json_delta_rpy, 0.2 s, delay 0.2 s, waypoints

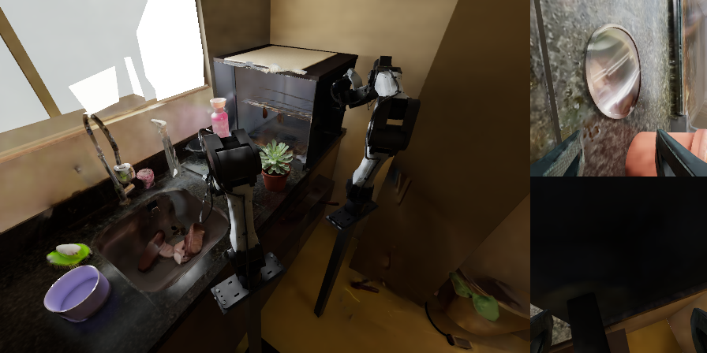R 273 -389 313, 83 2 -55, 2 -100 0, 98. L 355 63 63, 54 -63 -55, 13 -59 80, 51. Camera -302 393 661, 64 -45 -62, -58 -82 0

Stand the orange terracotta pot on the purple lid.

{"right": {"position": {"x": 0.0, "y": 0.1, "z": 0.1}}, "left": {"position": {"x": -0.5, "y": -3.8, "z": 4.2}, "rotation": {"roll": -0.3, "pitch": -1.1, "yaw": -1.3}, "grip": 0.53}}
